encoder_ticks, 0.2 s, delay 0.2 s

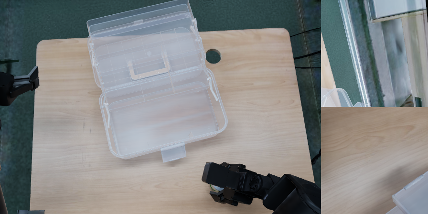R joints 26 -34 29 -117 29 39 41, 178 -144 50, 13 37 -92, 95 -32 1, 57. L joints 7 9 17 -115 -10 44 -38, 468 333 231, 80 -21 -56, -26 -97 -1, 107. Camera 149 11 965, 26 -1 -97, -5 -100 0
2339,1665,2377,720,2373,2497,2519,57,2131,2154,2238,743,1938,2551,1621,107

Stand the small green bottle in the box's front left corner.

2335,1666,2378,724,2373,2497,2521,24,2131,2154,2238,743,1938,2551,1621,107
